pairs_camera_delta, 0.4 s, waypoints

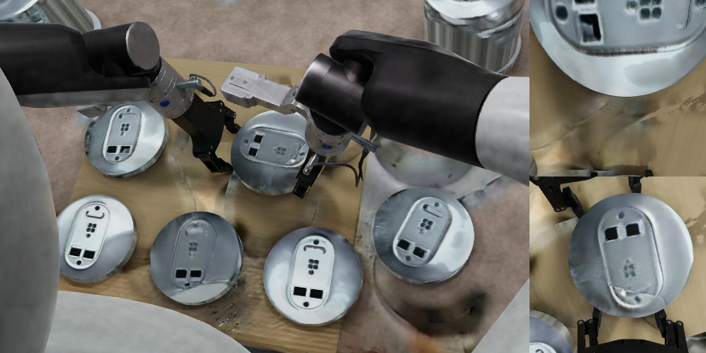R 73 -13 930, -4 28 96, 52 -82 26, 66. L -56 -46 974, 46 41 78, 18 -91 37, 58. Camera 869, -18 -41 -89

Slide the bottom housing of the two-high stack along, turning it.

R: position x=+14 y=-13 z=+0 rotation rx=-3.3 ry=-6.1 rz=-13.7 grip=-4 | L: position x=+22 y=+18 z=-18 rotation rx=-3.2 ry=-3.9 rz=-14.1 grip=-4
